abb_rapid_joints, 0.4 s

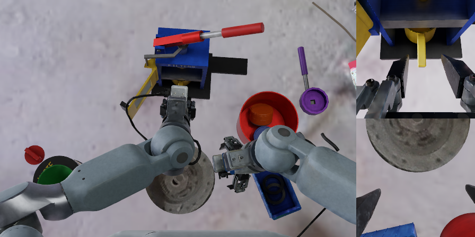R joints -49 43 -31 107 -20 -33 -54, 229 -101 105, -5 29 -96, 98 18 0, 101. L joints 45 -65 37 -94 -71 17 -60, 428 19 121, 59 -6 -80, -8 -100 1, 40. Camera 127 26 1329, 19 0 -98, 0 -100 0
T_ROB_R: MoveAbsJ [-49.2,42.7,-31.3,106.7,-20.2,-32.7,-54.0], vmax, fine, tool0;
T_ROB_R: g_MoveTo 100.8;
T_ROB_L: MoveAbsJ [45.2,-65.4,37.3,-94.2,-70.9,17.3,-60.5], vmax, fine, tool0;
T_ROB_L: g_MoveTo 40.3;

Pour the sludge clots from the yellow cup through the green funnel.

T_ROB_R: MoveAbsJ [-50.6,42.9,-29.6,106.7,-20.9,-32.7,-54.7], vmax, fine, tool0;
T_ROB_R: g_MoveTo 101.4;
T_ROB_L: MoveAbsJ [45.3,-67.0,37.6,-90.4,-70.9,16.9,-59.5], vmax, fine, tool0;
T_ROB_L: g_MoveTo 40.0;
